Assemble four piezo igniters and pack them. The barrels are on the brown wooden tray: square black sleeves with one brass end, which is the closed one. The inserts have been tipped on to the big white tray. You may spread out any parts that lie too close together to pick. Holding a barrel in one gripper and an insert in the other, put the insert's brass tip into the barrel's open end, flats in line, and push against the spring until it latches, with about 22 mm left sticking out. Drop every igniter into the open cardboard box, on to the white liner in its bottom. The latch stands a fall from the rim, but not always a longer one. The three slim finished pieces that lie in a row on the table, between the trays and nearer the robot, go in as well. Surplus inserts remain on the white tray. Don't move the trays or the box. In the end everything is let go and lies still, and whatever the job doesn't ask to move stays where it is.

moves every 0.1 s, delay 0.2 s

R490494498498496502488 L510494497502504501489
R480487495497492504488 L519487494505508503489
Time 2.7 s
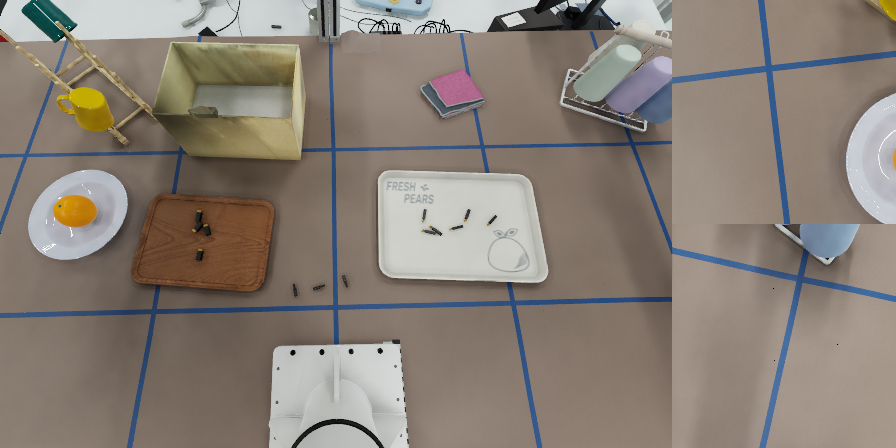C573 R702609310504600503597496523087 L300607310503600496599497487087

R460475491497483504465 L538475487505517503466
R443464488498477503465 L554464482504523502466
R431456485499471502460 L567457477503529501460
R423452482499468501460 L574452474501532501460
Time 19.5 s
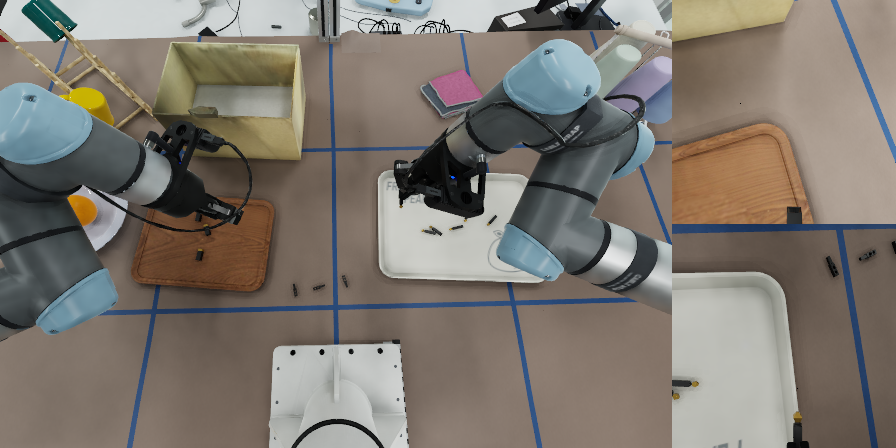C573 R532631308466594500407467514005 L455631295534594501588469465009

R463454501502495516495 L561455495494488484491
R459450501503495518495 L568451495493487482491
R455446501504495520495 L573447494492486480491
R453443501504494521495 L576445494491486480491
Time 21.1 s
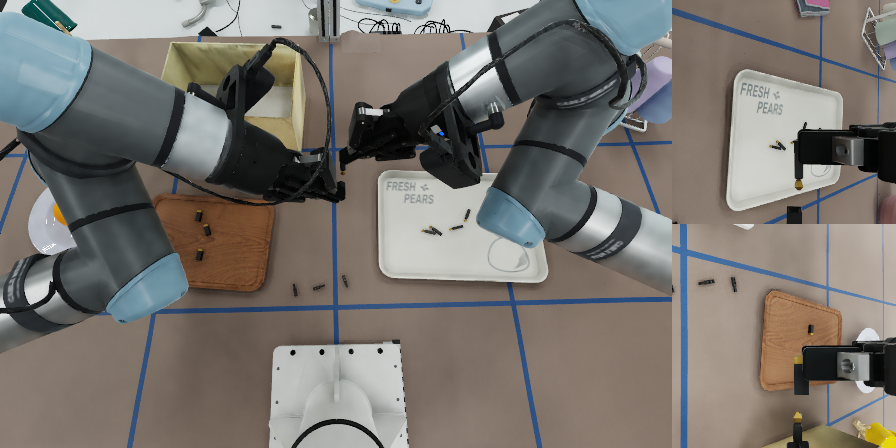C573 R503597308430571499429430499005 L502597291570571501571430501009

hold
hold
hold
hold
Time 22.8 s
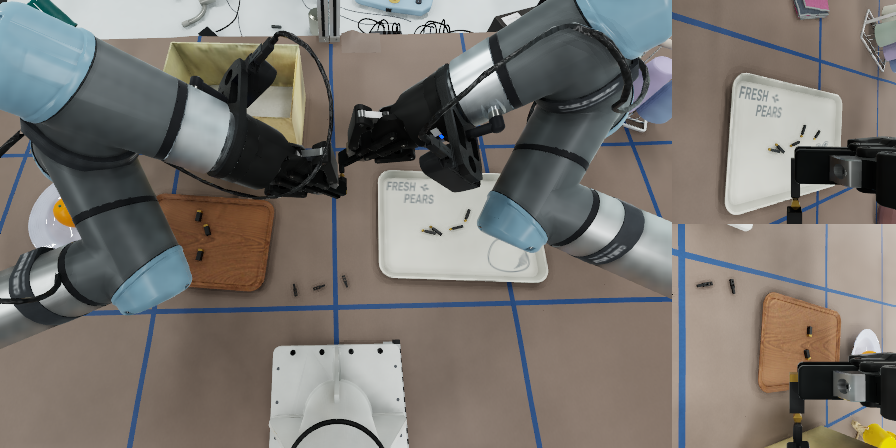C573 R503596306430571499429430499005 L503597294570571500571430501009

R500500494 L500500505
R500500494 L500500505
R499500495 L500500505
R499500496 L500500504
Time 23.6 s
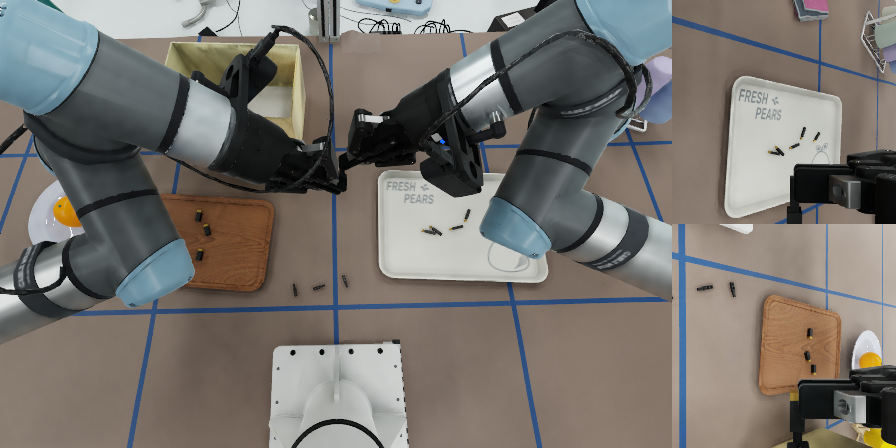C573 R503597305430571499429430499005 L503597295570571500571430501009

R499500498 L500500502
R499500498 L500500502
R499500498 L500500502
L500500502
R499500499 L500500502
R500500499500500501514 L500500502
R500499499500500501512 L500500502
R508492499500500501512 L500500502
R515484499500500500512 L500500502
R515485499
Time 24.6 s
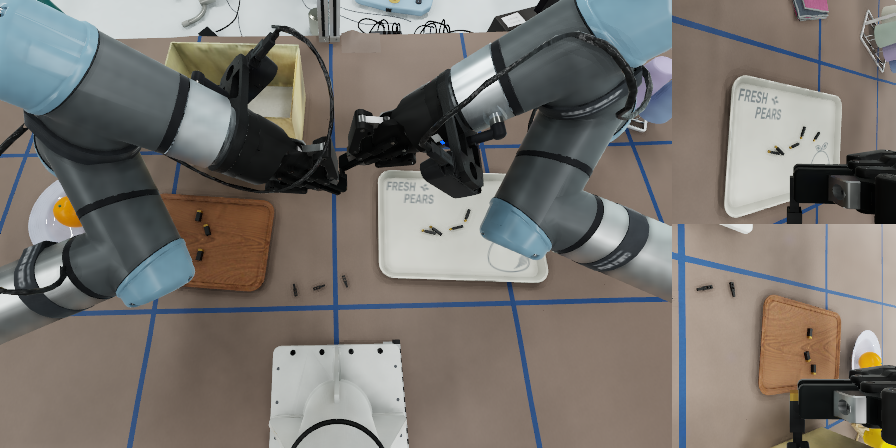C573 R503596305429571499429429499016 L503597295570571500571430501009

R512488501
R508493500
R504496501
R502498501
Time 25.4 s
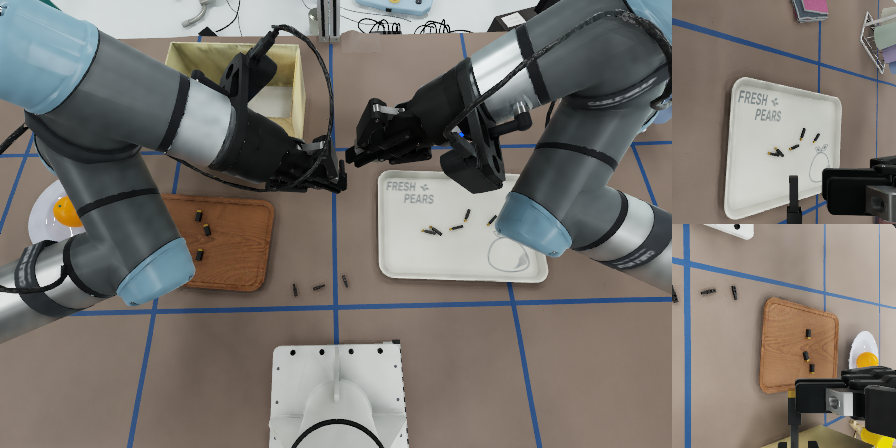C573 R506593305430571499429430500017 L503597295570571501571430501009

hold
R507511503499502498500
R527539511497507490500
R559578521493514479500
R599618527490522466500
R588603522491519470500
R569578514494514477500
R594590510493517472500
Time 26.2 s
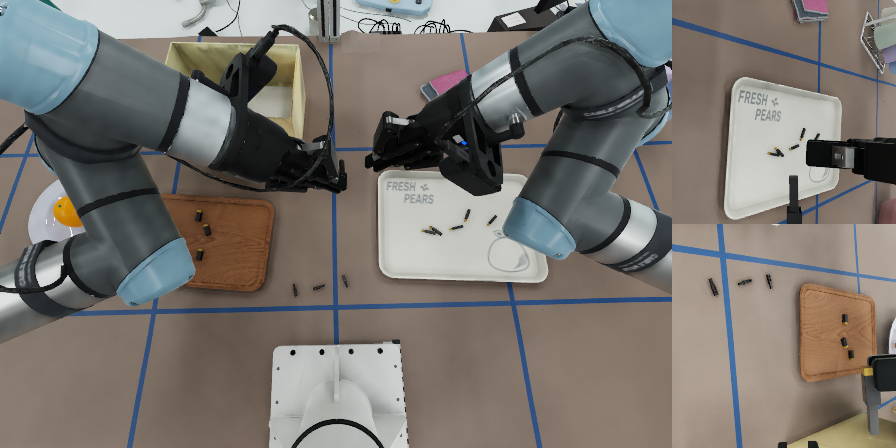C573 R521612311444583503418444513017 L503597295570571501571430501009

R627605505491520464500
R612590503492517469500
R586567500494512476500
R600567494494513474500
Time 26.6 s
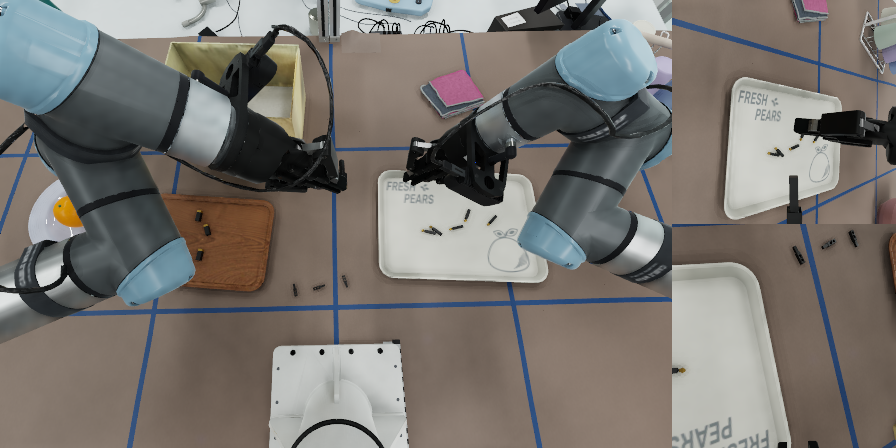C573 R545634314467594505410467528017 L503597295570571501571430501009

R609565489493513472500
R592553490495511477500
R581543489495509480500
R553527492497506487500
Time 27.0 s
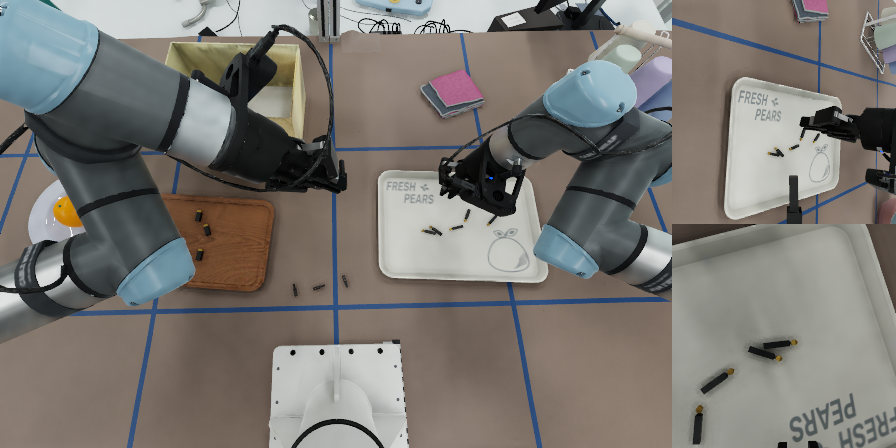C573 R569649313488599502409488539017 L503597295570571501571430501009

R532516494498503492500
R517509497499502495500
R508505498
R504503499
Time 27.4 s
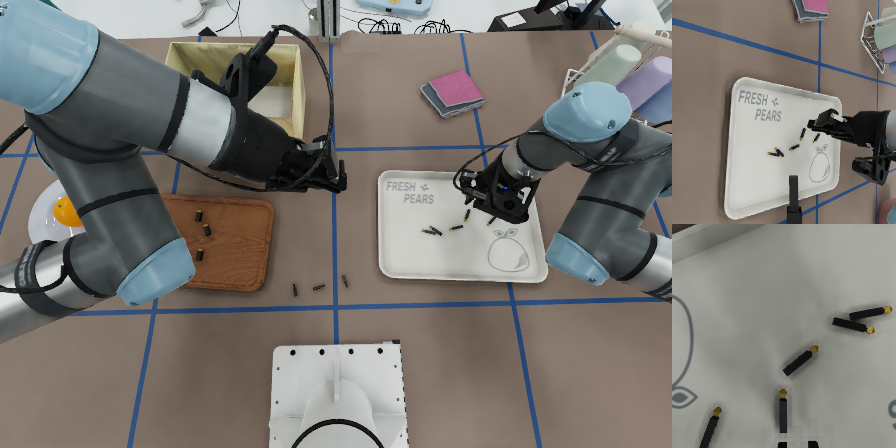C573 R581655312499600500410499543017 L503597295570571501571430501009

R502502499
R501502499
hold
hold
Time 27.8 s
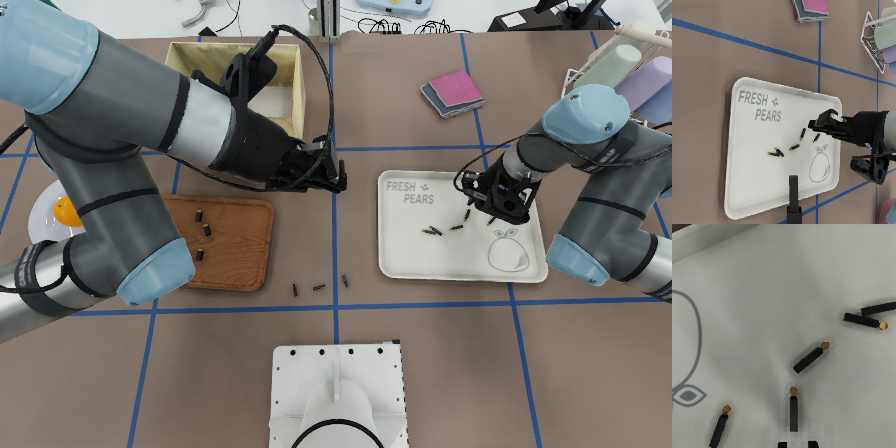C573 R582656311500600500410500544017 L503597295570571501571430501009

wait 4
L499501503
L496506512503501503491
L491512526505502507491
L484521545509503512491
L476527562512505516491
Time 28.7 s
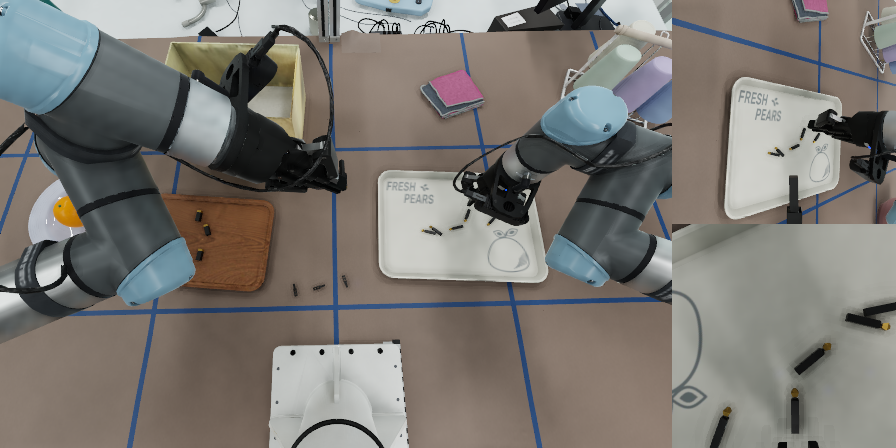C573 R582656311500600500410500544017 L503598296570572501572430500009

L467532577513507521491
L457534590514508525491
L446533599514510528491
L436529605512511530491
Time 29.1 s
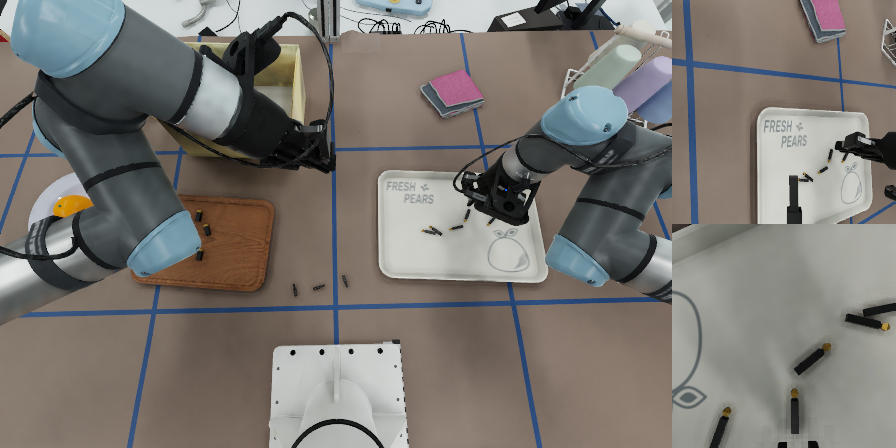C573 R582656311500600500410500544017 L496604311559581505581442490009

L426523607510513531491
L440515582507510524491
L435509579504510524491
L430504576502510523491
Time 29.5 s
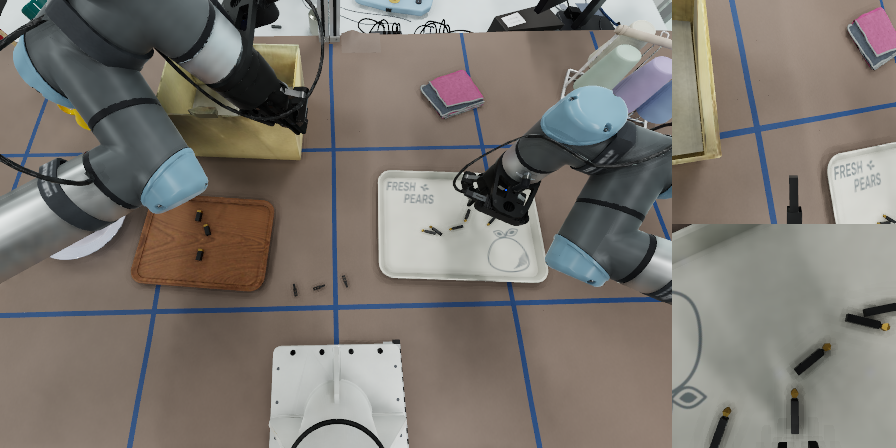C573 R582656311500600500410500544017 L481612336538592510591465477009

L423499577500511524491
L418493575498511524491
L418488568496511522491
L423484559494510519491
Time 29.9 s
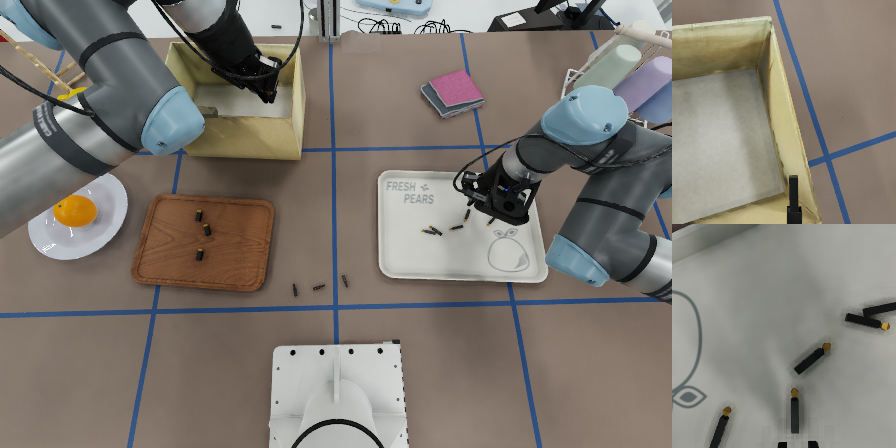C573 R582656311500600500410500544017 L464613354520598508593484468009

L431482548494508516491
L443483537494507512491
L458486526495505509491
L473490517497503506491
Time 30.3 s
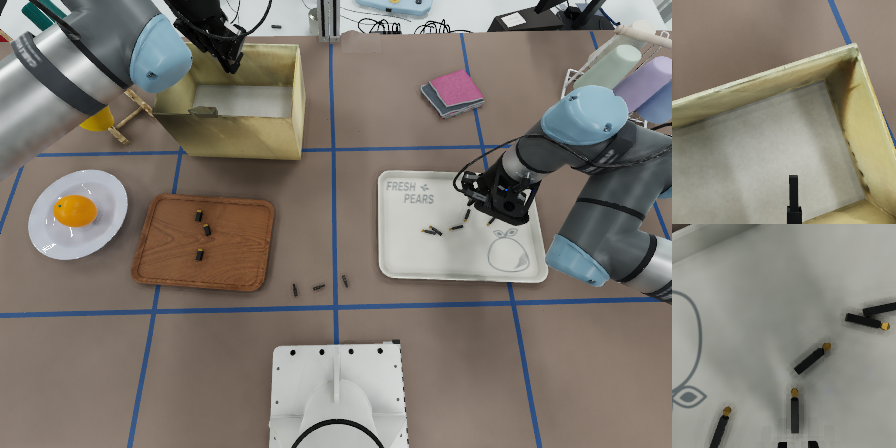C573 R582656311500600500410500544017 L446609367505600503592497461009

L484494510498502503491
L491496506
L495498503
L497499502
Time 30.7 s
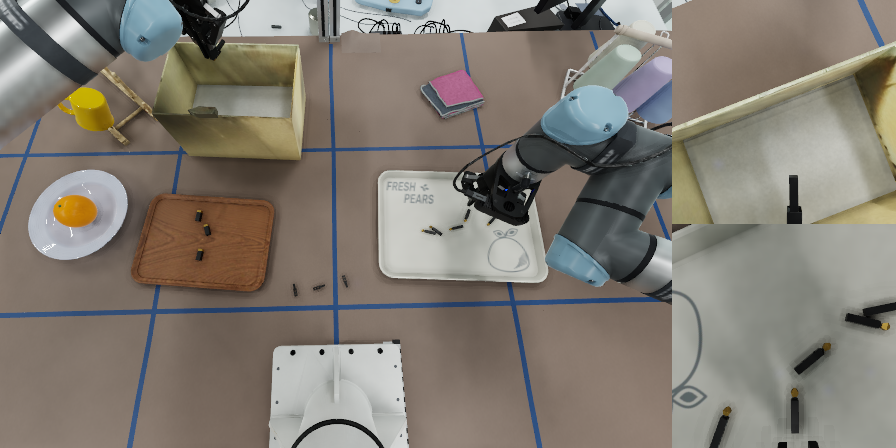C573 R582656311500600500410500544017 L440607370500600500591500458009

L498499502
L499499502
hold
hold
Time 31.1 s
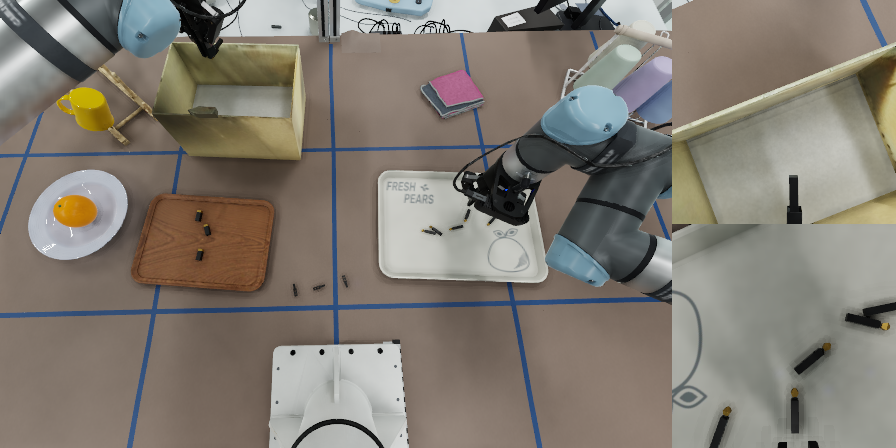C573 R582656311500600500410500544017 L440607371500600500591500458009

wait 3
L500505499
L500510499
L500515499
L500520499
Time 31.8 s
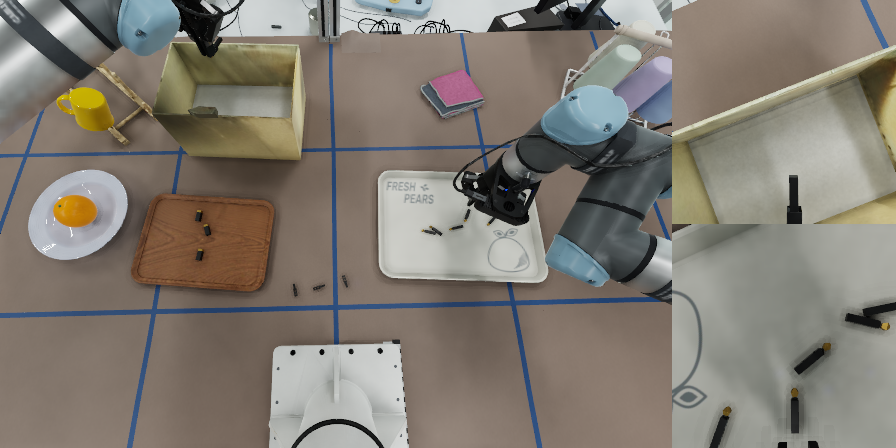C573 R582656311500600500410500544017 L439607371500600500591500458009

L500522498
L500523499
L500523499
L500524499
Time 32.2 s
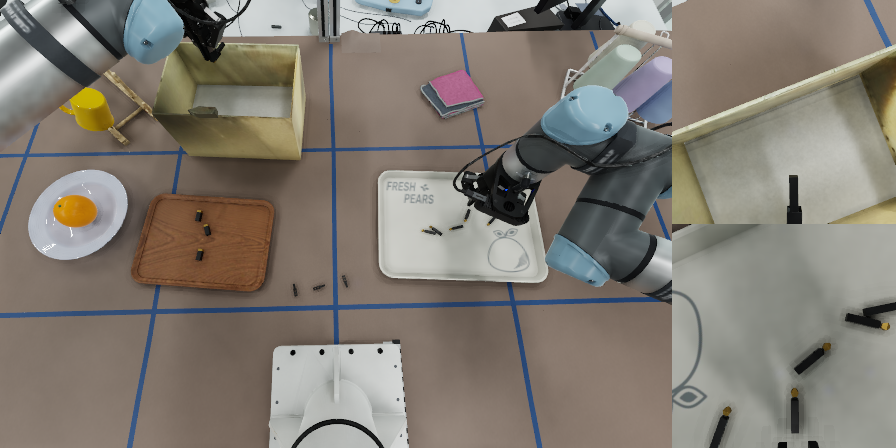C573 R582656311500600500410500544017 L440611371500600500591500458009

L499524498
L499524498
L499523498
L500523498
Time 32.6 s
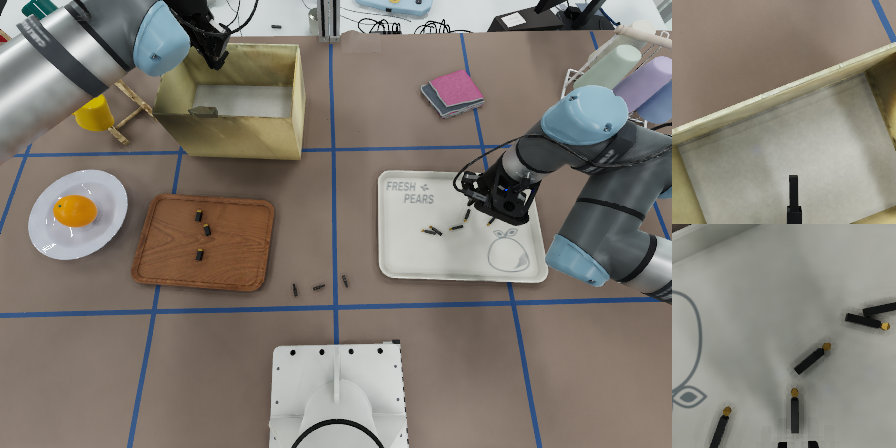C573 R582656311500600500410500544017 L440616371500600500591500458009

L500523498
L500523499
L500523499
L499524499
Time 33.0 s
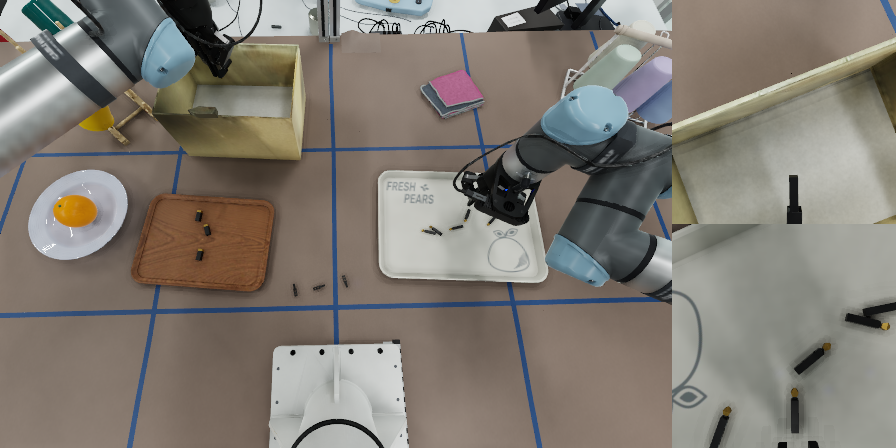C573 R582656311500600500410500544017 L440621371500600500591500458009

L499518498500500500514
L499513498500500500511
L500507498500500500511
L500503498500500500511
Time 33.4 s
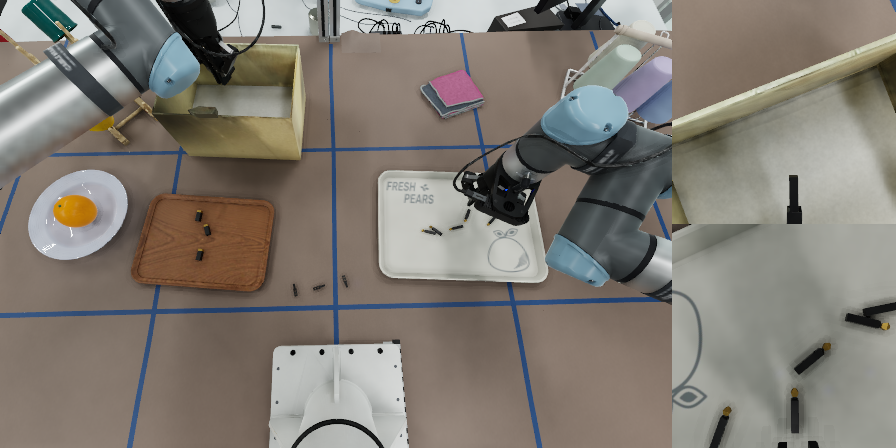C573 R582656311500600500410500544017 L440625371500600500591500458009

L498494489500504500500
L495486480500508500500
L491470463500516500500
L487458448500522501500
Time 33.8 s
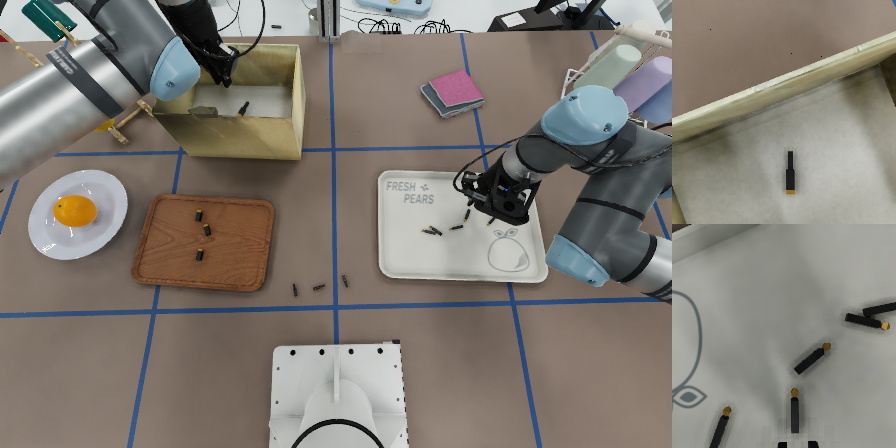C573 R582656311500600500410500544017 L439625370500600500590500457020

L484448437500528501500
L482441430500531500500
L485454445500524500500
L487460452500521500500
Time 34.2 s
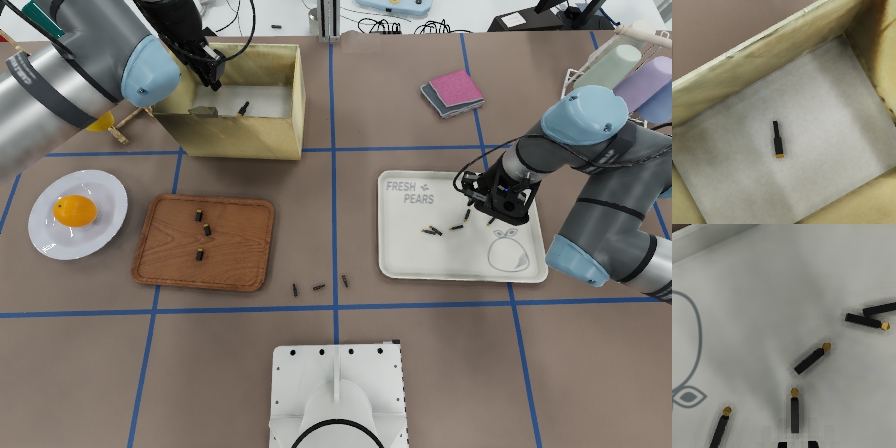C573 R582656311500600500410500544017 L437615358500600500581500441020

L489466459500518500500
L492476471500513500500
L494484480500508500500
L496491488500505500500
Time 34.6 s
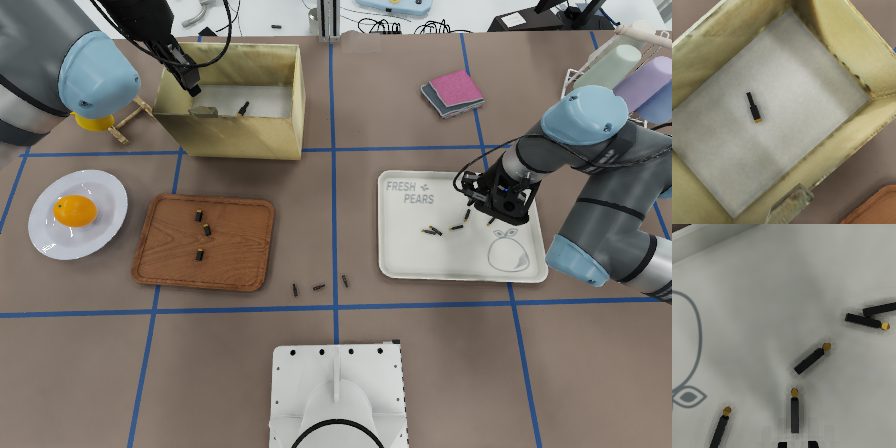C573 R582656311500600500410500544017 L434605347500600500569500427020

L497496494
L498498497
L499500498
hold
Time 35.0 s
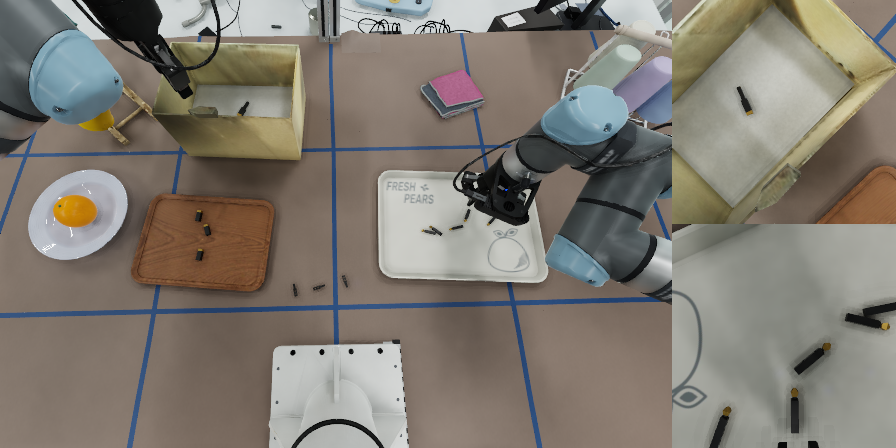C573 R582656311500600500410500544017 L433603344500600500566500425020

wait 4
L500501500
L500505498500504500500
L500511495500509500500
L499518492500515501500
L498525488500522501500
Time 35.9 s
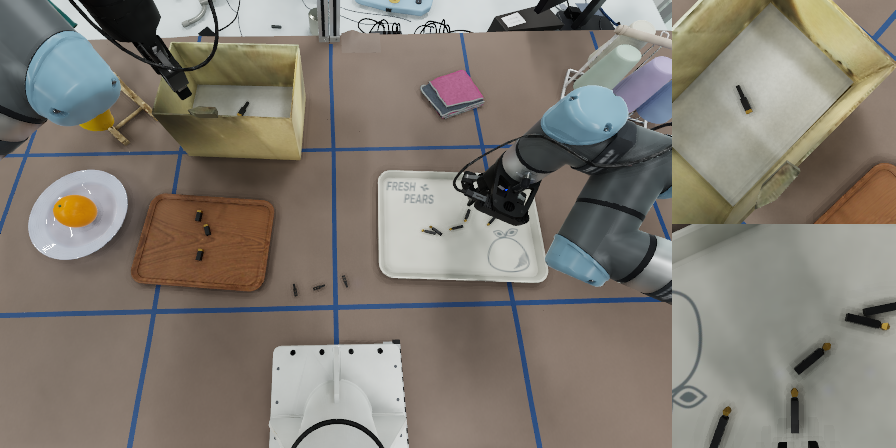C573 R582656311500600500410500544017 L433603343500600500564500424020

L497531484500528501500
L496537480499534501500
L496542477499539501500
L495546473499543501500
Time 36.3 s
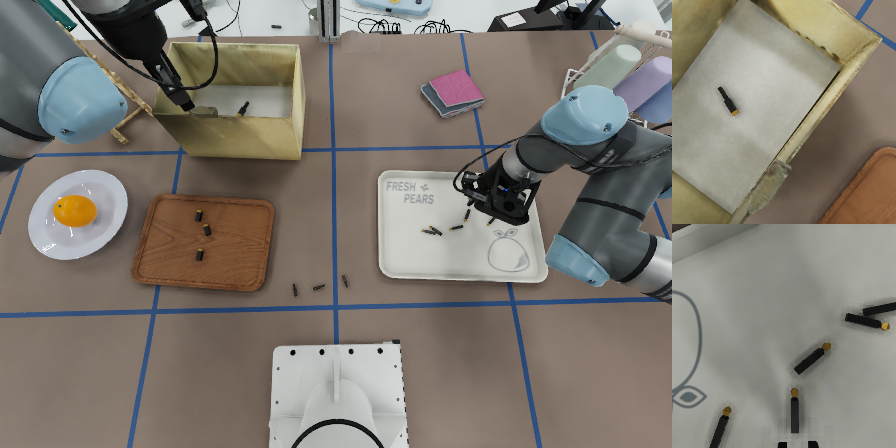C573 R582656311500600500410500544017 L432610340499600500549500413020

L495550470499547500500
L494552467500550500500
L493553464500552500500
L492553461500554500500
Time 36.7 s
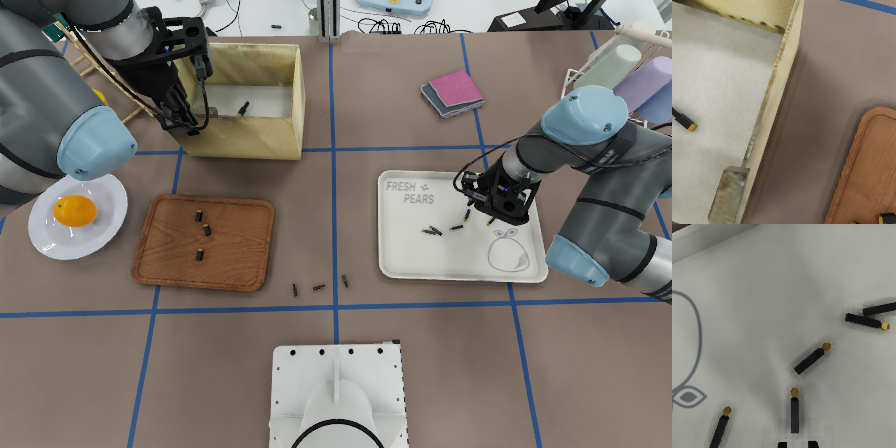C573 R582656311500600500410500544017 L431621334499600499514500401020

L491552459499555500500
L490551458499555500500
L490549458499555500500
L490547458499554499500
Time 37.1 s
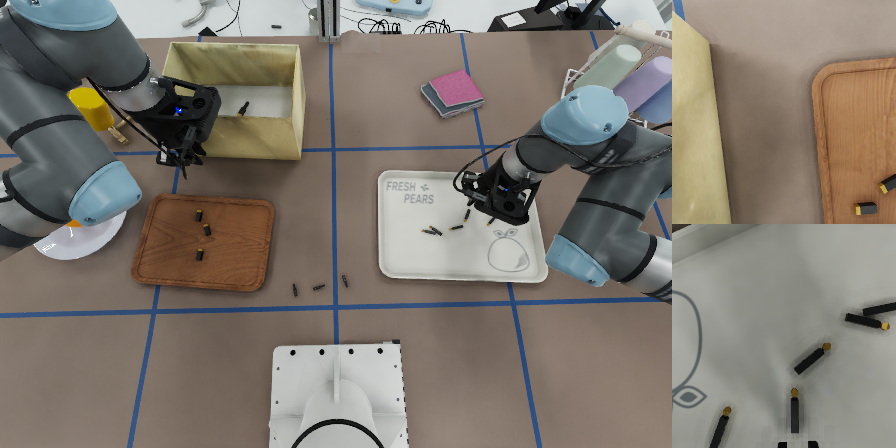C573 R582656311500600500410500544017 L429634324498600500469499405020

L490543459500552499500
L490540460500549499500
L490536462500546499500
L490531465500541499500
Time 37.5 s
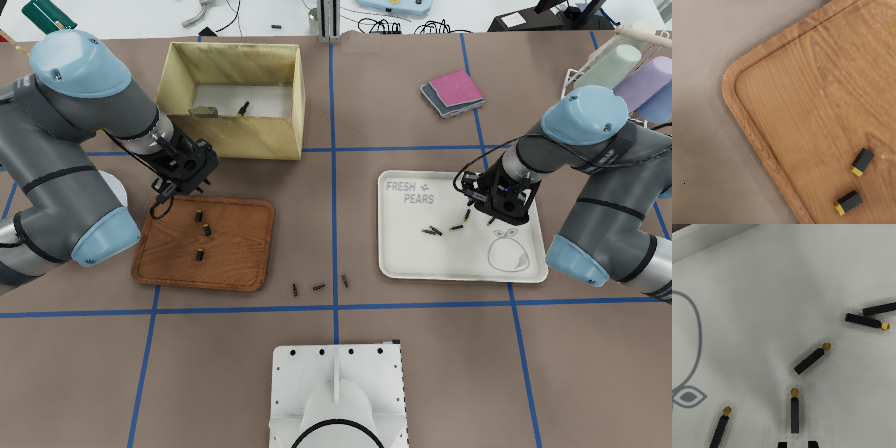C573 R582656311500600500410500544017 L427645314499600500431499427020

L491527469500537499500
L492522474500531499500
L494517479500525499500
L496512485500518499500
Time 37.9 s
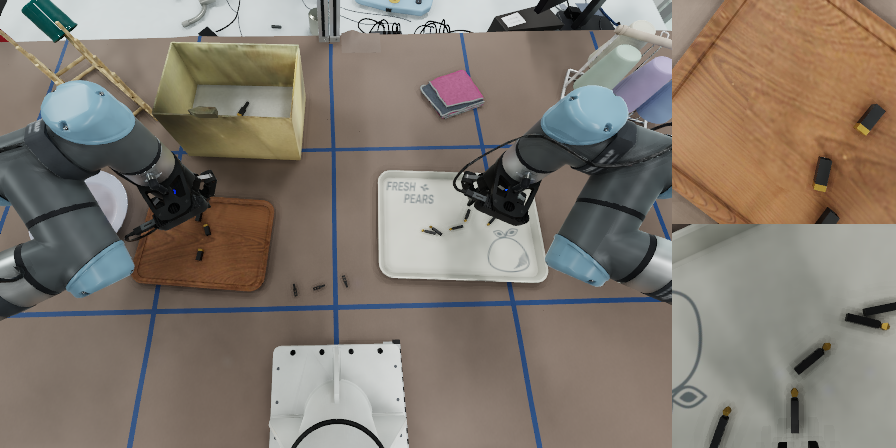C573 R582656311500600500410500544017 L424653306499600500411500454020

L498507490500511500500
L499504494500507500500
L500501497500503500500
hold
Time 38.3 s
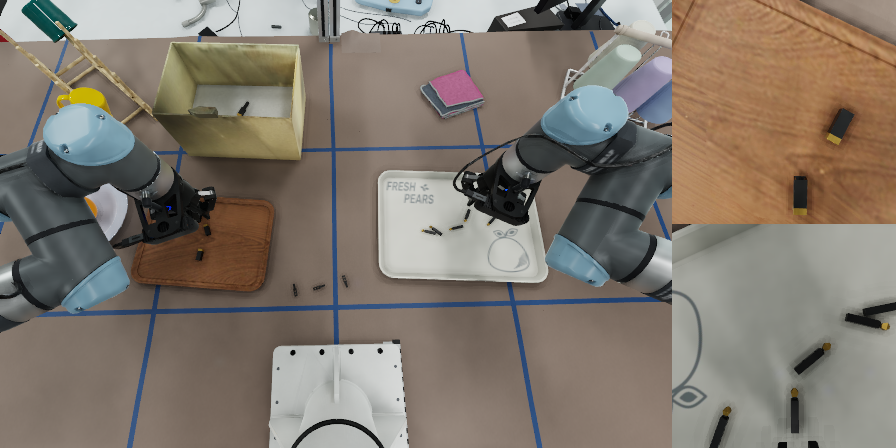C573 R582656311500600500410500544017 L423656303500600500406500467020

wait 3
R499502498 L500503495
R499505496 L500507490
R498506496 L500508489
R498508495 L501509488
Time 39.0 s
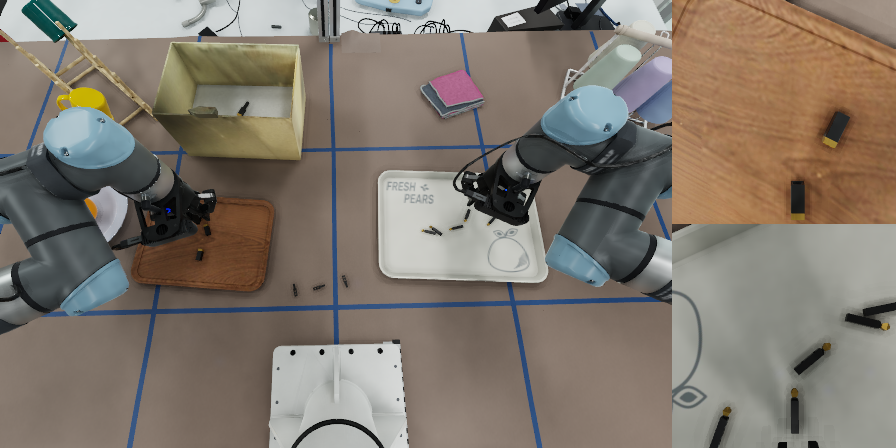C573 R582656311500600500410500544017 L424656302500600500405500469020

R498510494 L502509488
R498510493 L502509491
R497511493 L501509494
R498509494 L500508497
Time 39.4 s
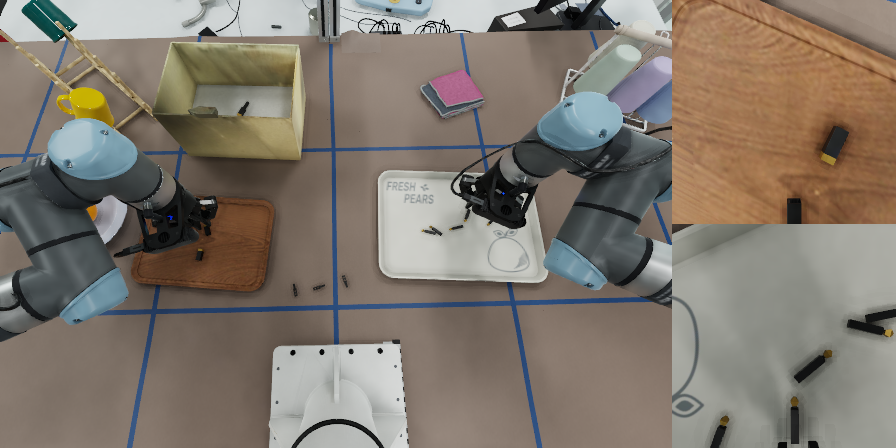C573 R581658310500600500410500544017 L424658299500600500405500469020

R499508496 L499508499
R499506498 L499507500
R500505499 L499505500
R500503499 L499504500
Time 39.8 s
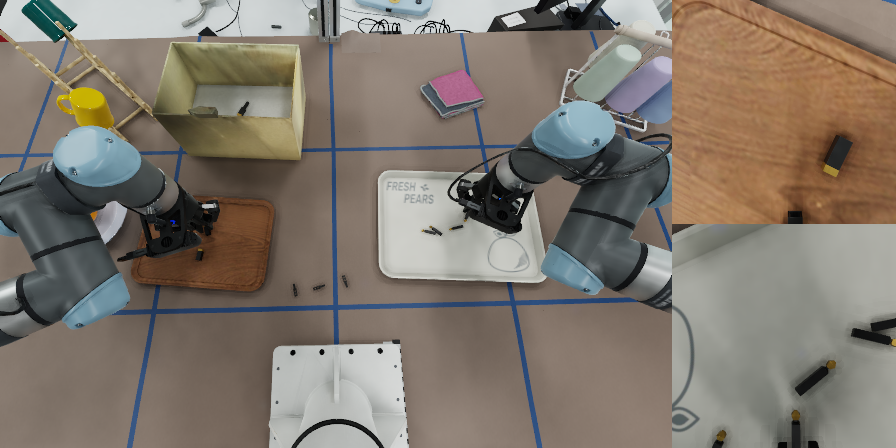C573 R581660308500600500410500544017 L424660298500600500405500469020

L500502500
R500501500500500500487 L500502500500499500488
R500500500500500500487 L500501501500499500488
R500499500500500500487 L499500501500499500488
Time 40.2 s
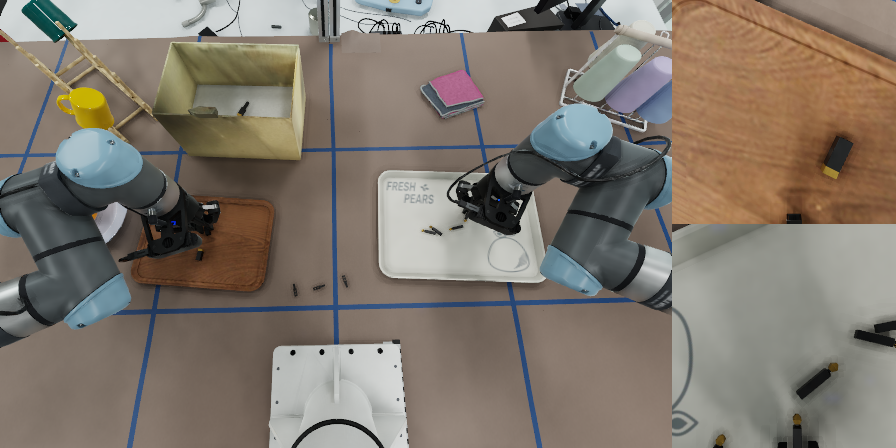C573 R581661308500600500410500544017 L424660298500600500405500469020

L499499501
R500497500 L499498500
R500496500 L499496500
R500491500500500500495 L500491500500500500490
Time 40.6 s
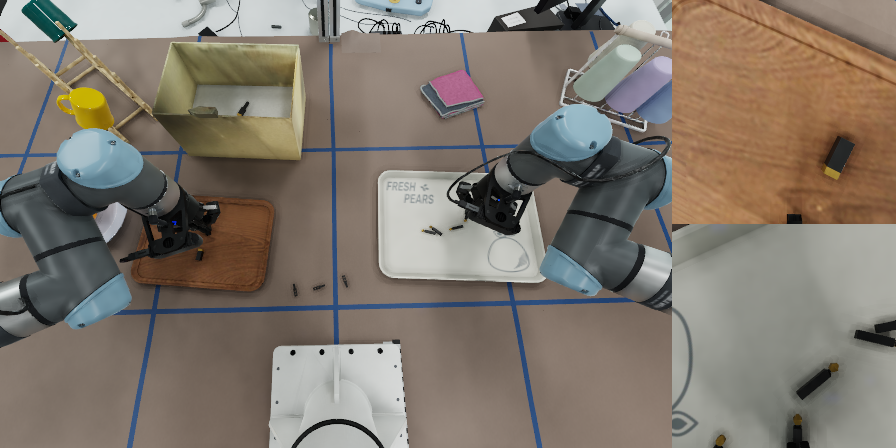C573 R581661308500600500410500544005 L424661298500600500405500468010

R500487500500500500495 L500487500500500500490
R497485501500499501495 L503485500500496499490
R493485501500499502495 L507485500500492498490
R485482501500498505495 L514482500499484496490
R479480501500497507495 L521479499499477494490
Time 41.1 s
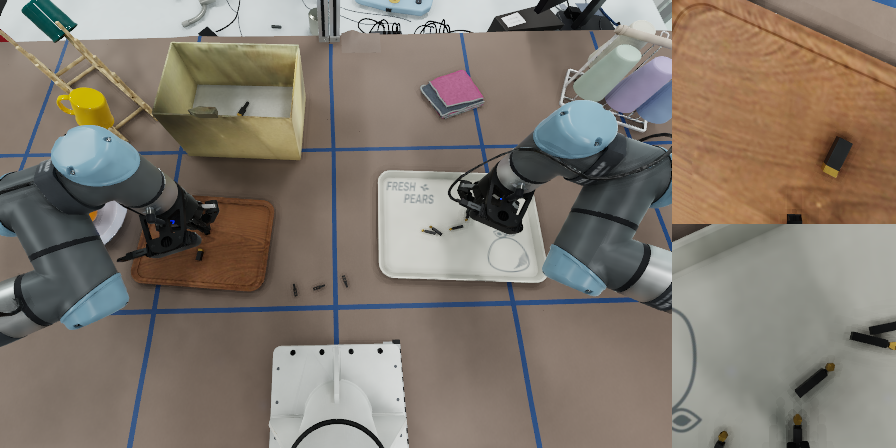C573 R580658308500600500410500543005 L425658298501600500406501467010

R474477501500496508495 L526477499499472492490
R470475501500495509495 L530475498498469491490
R468474501501494509495 L532474498498468491490
R467474501501494509495 L533473498497468491490
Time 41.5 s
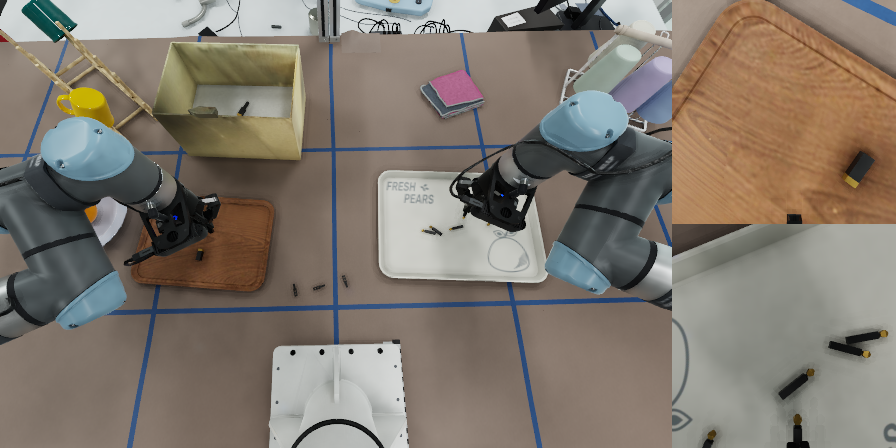C573 R575654308494600500409495541005 L430653297506600500414505449010

R467473501501494509495 L533473498496467491490
R467473502501494510495 L533473498496467491490
R467473502501495510495 L533473498495467490490
R467473502501495510495 L533473498494467490490
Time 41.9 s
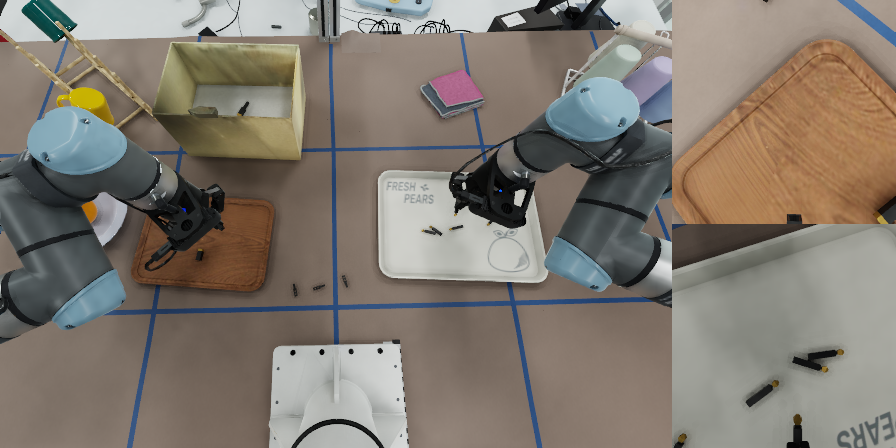C573 R568648308487599500408488537005 L437648297513599500432509427010

R467473501501495510495 L533473498494467490490
R467473501501494510495 L533473499493468490490
R467473501502494509495 L533473499492468491490
R467473501502494509495 L533473499492468491490
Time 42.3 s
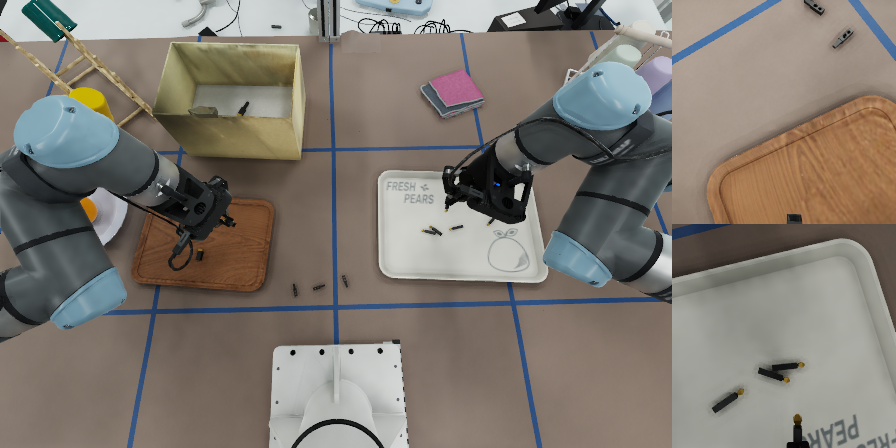C573 R560642308479598500408480533005 L445642296521598500455510411010

R467473501502495509495 L533473498491468491490
R466473501502495510495 L533473498491468491490
R466473501502495510495 L533473498490468491490
R467473501502495510495 L533473498489468490490
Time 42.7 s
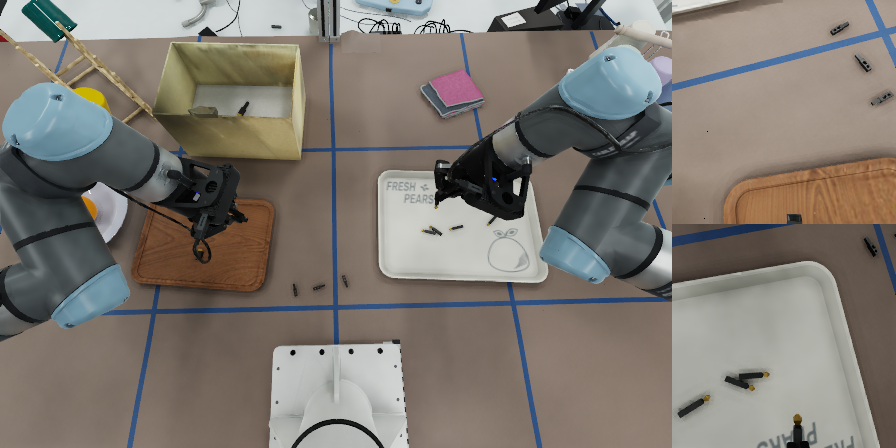C573 R552636308472596500408473528005 L453636296528596500482505402010

R467473501502495510495 L533473498489469490490
R467472501502495509495 L533472498488469490490
R467472501502495509495 L533472498487469490490
R467472501502495509495 L533472498487469491490
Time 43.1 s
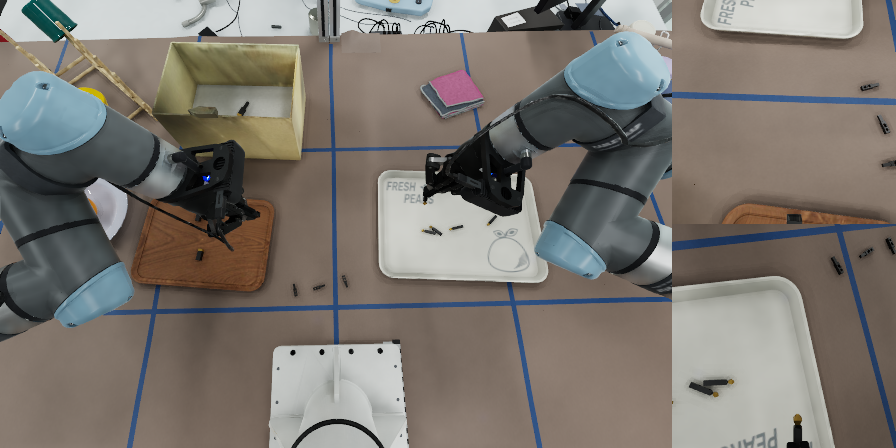C573 R544630308464593500409465524005 L461630296536593500508497400010

R467473501502495510495 L533472498486470491490
R467473501503495510495 L532473498486470491490
R467473501503495510495 L533473497485470491490
R468474502503495509495 L533473497484471490490
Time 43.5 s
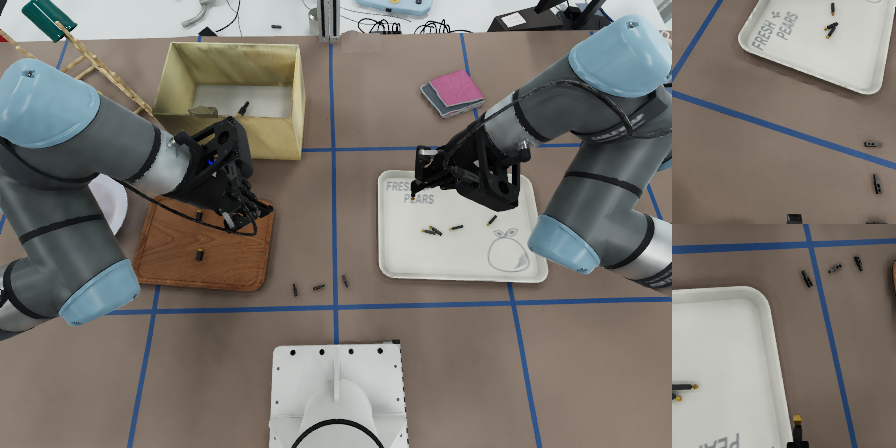C573 R536623308457590499412458519005 L469623295543590500533485407010

R468474502503495509495 L533473497484471490490
R468474502503495509495 L533473497483471490490
R468473501503495509495 L532474497483472491490
R468473501503495510495 L532474497482472491490
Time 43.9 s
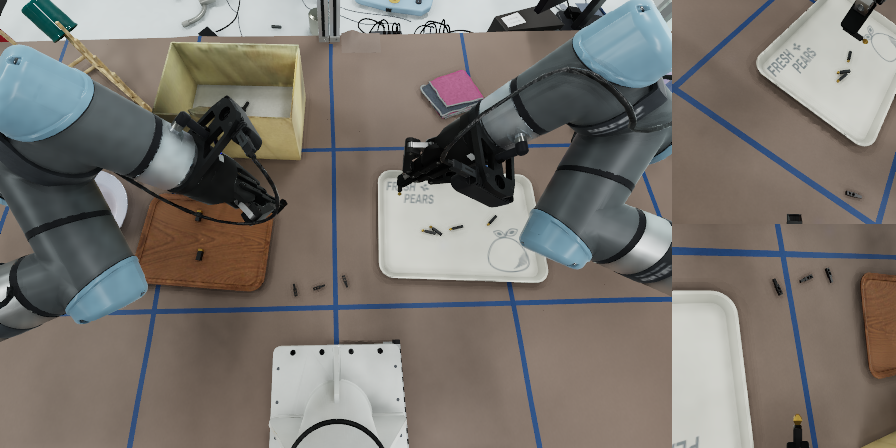C573 R528617308450587500414450514005 L477617295550586501553470421010

R468473501503495510495 L532474497481472491490
R468474501503495510495 L533474497481473491490
R468474501503496509495 L533475497480473491490
R468474501503496509495 L533475497480474491490
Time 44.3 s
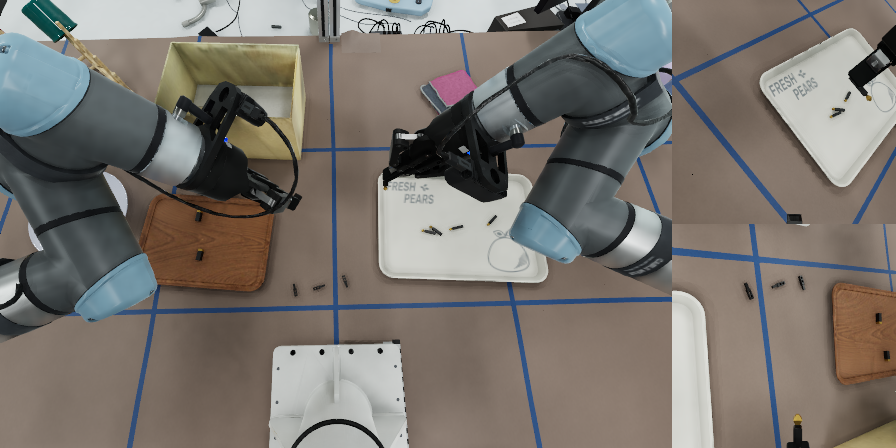C573 R520611308443582499418443510005 L485611294557582501567454441010

R468474502504496509495 L533475497479474491490
R468474501504496509495 L532474497479474491490
R467474501504496510495 L532474497478475491490
R467474500504496510495 L532474497478475491490
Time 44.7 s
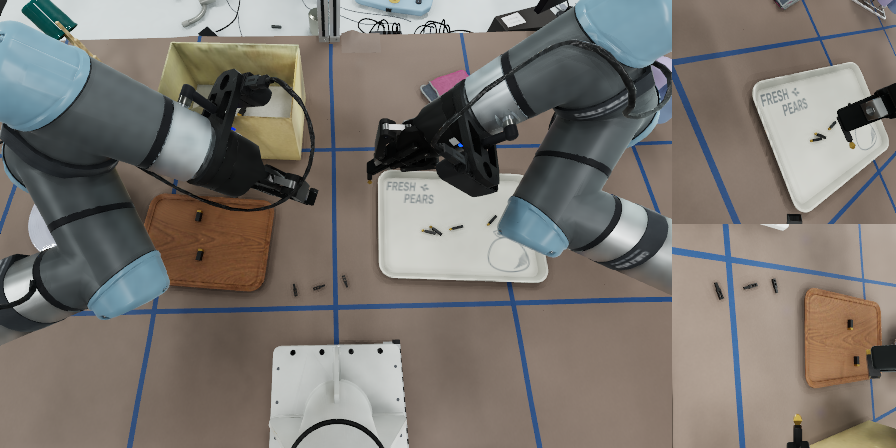C573 R513605308437578499422437505005 L493605294563578501573441465010

R471477500503496508495 L528477498480478492490
R475480500503497507495 L525481498483482493490
R483486500502498505495 L517487499488487495490
R489491500501498503495 L511491499493492497490
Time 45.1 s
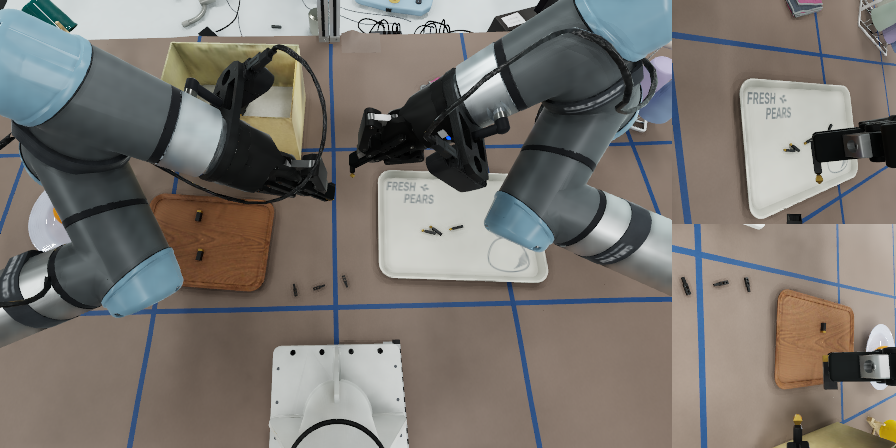C573 R505599308431573500427431501005 L500599293569573501573432491010

R494495500 L506495499496496498490
R497497500 L503497499
R498498500 L501499500
L501499500
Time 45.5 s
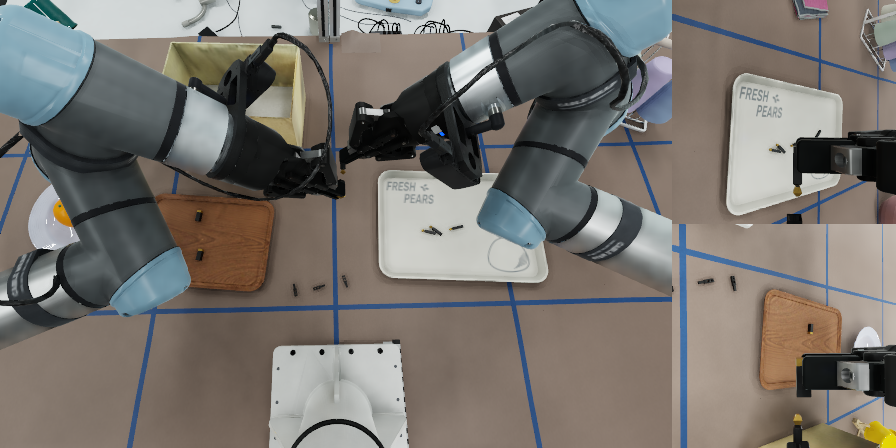C573 R503597308429571499429429499005 L503597293570571501571430500010

hold
hold
hold
hold
